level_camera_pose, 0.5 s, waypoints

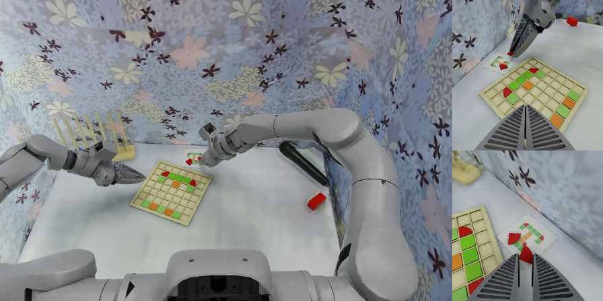R -70 961 783, -37 84 40, 72 -1 70, 21. L -271 909 662, 66 70 26, 37 0 -93, 0. Camera 998, 1 75 66, 100 -2 0
R483740446463584540572499570021 L432727415566570526537500407000

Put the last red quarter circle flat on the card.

R480743448463583542574500567011
